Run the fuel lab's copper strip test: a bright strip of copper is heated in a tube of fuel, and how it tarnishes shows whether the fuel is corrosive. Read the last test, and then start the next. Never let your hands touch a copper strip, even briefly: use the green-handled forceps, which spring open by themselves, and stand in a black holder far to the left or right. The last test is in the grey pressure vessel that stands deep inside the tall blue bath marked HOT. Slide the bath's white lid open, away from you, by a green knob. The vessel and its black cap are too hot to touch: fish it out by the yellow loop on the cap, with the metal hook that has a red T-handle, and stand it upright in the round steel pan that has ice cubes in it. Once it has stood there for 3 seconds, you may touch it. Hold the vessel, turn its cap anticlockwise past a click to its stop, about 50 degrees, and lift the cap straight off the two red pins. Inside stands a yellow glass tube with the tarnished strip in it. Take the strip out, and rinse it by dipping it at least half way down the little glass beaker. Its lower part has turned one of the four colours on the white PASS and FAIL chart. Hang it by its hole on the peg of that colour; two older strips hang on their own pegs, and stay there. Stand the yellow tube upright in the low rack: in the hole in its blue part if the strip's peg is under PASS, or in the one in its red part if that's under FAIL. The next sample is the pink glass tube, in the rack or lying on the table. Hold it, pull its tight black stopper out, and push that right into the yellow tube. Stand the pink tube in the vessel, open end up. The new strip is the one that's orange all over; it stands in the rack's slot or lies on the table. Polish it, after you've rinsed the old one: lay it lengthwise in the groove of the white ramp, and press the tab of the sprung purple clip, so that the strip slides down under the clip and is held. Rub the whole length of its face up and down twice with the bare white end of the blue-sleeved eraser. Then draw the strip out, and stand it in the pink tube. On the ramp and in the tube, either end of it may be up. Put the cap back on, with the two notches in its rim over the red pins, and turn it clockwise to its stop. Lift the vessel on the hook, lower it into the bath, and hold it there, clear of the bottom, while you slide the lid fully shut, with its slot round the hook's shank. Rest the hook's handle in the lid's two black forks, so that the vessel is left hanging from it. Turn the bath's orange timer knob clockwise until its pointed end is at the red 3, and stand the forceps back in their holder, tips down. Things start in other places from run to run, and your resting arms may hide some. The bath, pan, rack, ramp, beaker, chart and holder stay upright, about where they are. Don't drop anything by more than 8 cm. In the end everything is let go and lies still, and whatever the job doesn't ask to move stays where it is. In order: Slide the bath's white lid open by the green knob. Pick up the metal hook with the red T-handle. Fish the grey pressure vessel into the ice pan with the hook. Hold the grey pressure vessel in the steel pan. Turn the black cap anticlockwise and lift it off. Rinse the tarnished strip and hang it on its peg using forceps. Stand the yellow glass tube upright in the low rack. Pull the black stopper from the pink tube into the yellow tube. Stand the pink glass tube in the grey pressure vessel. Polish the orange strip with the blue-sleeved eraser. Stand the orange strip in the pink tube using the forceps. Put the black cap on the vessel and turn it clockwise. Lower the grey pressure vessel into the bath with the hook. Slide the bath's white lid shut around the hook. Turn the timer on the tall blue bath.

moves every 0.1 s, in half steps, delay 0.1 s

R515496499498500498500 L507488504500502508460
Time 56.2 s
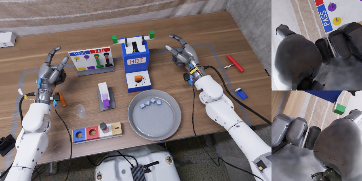C563 R535652386411474537477456413095e597630250 L428644363578485560449539577096e418630215

R528494496497502493500 L513476505499504514460
R567498492495506485460 L536464514499508533467
R595502488491508477460 L557462523498512549486
R622514486487510466468 L568462527498518557494
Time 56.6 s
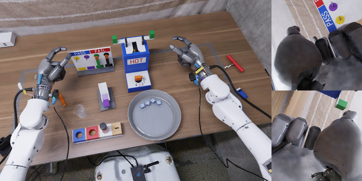C563 R543652385410481540472455415062e603627248 L433641365582499558446531578042e415628216

R627520483484510460487 L570466527497518561500
R631526481482514453494 L565472529496518565500
R629530481480514449500 L566474527498520565500
R627530483481514447500 L564476526499520563500
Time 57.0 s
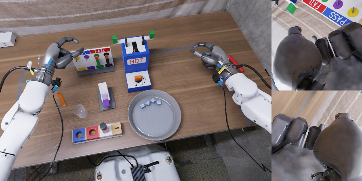C563 R572658382415518549449457426038e620613242 L446636371578543546447506585038e407619224

R626532484479514446500 L564480524497518563500
R624534484477514446500 L566484525496518565500
R624536486479516446500 L568484525496518565500
R621538488481516447500 L570488527497518563500
